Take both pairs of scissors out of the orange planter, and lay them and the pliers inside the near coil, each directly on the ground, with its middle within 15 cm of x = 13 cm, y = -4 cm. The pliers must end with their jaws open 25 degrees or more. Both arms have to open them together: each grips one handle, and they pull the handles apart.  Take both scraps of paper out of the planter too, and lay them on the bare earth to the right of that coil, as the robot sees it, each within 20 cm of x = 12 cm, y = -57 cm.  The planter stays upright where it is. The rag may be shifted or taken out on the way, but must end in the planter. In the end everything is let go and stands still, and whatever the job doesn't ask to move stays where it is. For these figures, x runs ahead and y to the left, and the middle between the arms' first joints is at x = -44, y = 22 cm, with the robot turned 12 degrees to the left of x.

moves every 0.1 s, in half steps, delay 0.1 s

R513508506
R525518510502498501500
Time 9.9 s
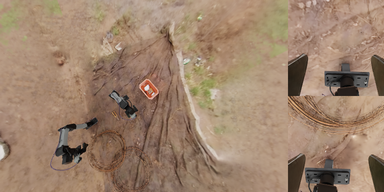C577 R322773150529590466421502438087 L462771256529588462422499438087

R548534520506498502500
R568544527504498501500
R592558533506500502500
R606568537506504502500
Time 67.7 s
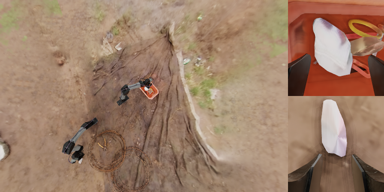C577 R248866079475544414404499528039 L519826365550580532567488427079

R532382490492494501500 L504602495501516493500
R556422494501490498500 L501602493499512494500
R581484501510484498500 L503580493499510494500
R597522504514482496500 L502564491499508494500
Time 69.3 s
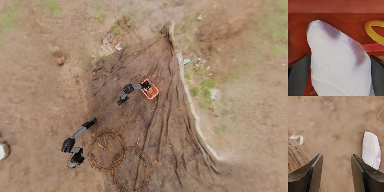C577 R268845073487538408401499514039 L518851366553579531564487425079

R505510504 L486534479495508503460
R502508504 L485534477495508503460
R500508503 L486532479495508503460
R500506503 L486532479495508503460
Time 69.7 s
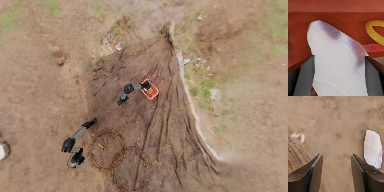C577 R268845074488539409401499513039 L518852366553579531564487425063

R500504500 L485532477493508505460
L485532477495508503460
L485532477495508503490
L484530479493508505490
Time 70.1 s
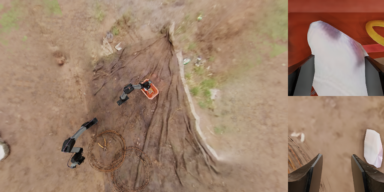C577 R268846074488539409401499513039 L518852366554578531564487424063

L484528479492506507490
L484528479492506507490
L484528479492506507490
L484528479492506507490
L484528479492506507490
L484514479492504507490
L484500479492504507490
L484478479492504507490
L484456479492504507490
L484416479492504507490
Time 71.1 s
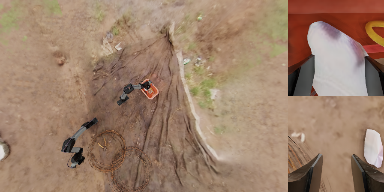C577 R268846074488539409401500513039 L518852366554578531563487424063

L487376482493504505490
R516500505501498498500 L494334488
R531498509501496496500 L504304495
R562492519501490493500 L510312459499508494490
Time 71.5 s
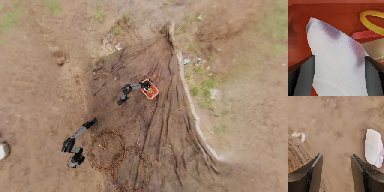C577 R269846074488539409401500513039 L517841364551582528563487424063

R584482527499488489500 L510334421494512498490
R613462532497484485500 L515394363487516500490
R631436531491482482500 L525436320483522499490
R647416528486480479500 L528460299481522498490
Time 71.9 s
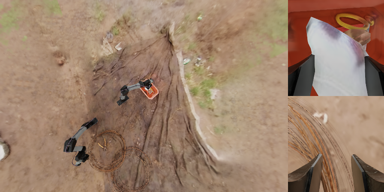C577 R284851081498546411400505505039 L521821355554580524558485420063

R654416532486480476500 L526466302481520495490
R652426541490480474500 L512472310479516494490
R650432546491482472500 L505472312479514494490
R645432556493482474500 L494474313479514494490
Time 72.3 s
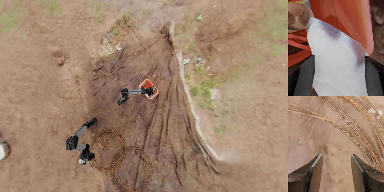C577 R312845087516544411402516490039 L527821323556583509545479413063

R640430562494484472500 L491470313479514491490
R632430573494484472505 L480474314479514491490
R627432579497484472505 L478472318480514489490
R618434590500484472505 L469470321479512488490
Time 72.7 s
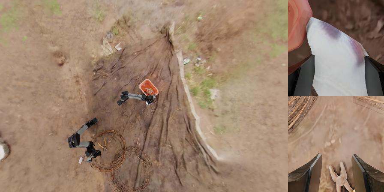C577 R337840100535542416407529476042 L524825293553584495534473410063

R614434597501484470500 L463468323478512490490
R607436607503484471500 L449466328478512490490
R602438613505484471500 L442464330476512491490
R594440617507484472500 L427464336475512493490
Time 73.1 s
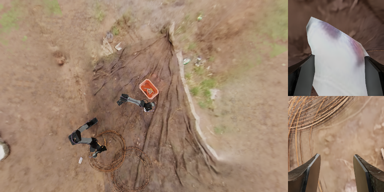C577 R359835118552540425416541464045 L516828265550585482523467409063

R589442623510484472500 L422462339477512494490
R576446628513484472505 L410462348475512496490
R569450635514482473505 L402462351477514497490
R555452639516482474505 L388464361476512498490
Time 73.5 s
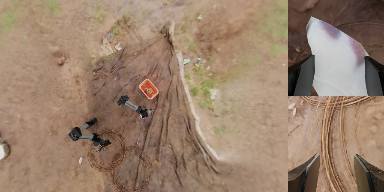C577 R376830141568538437428553455048 L502829239545584470513461409063

R546452640517482475500 L382462366476512501490
R534452636517482475500 L373462377476512501490
R524454630519484477500 L370460385478512502490
R517460616519486479500 L361462395478512505490
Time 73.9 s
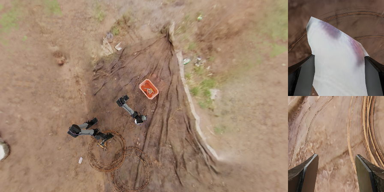C577 R385827167580536453442565451051 L480831218536584459503455411063

R514460607518488481500 L356462402478512505490
R511462591515492481500 L349464417478512508490
R509466582514494483500 L344464426478512508490
R506466566511496486500 L347462438480510509490
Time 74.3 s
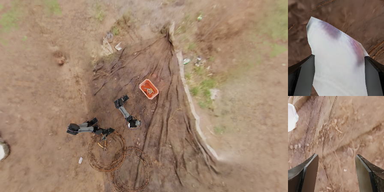C577 R388825188588535467452573451051 L455832204524584451494451413063

R507462552508498483500 L352460445480510509490
R507458536505500484500 L365460458481506511490
R504462527504502485500 L376462466482506509490
R504462511501504486500 L390462473484504507490
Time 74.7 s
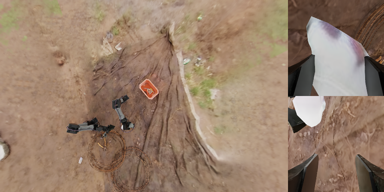C577 R390825199590535474456577453051 L429833196512584447488448415063

R501462498501506486500 L401462477484502507490
R500462490498508486500 L417462479484500507490
R500462487498508486500 L428462481485500506490
R502462488496506486500 L444464483486498504490
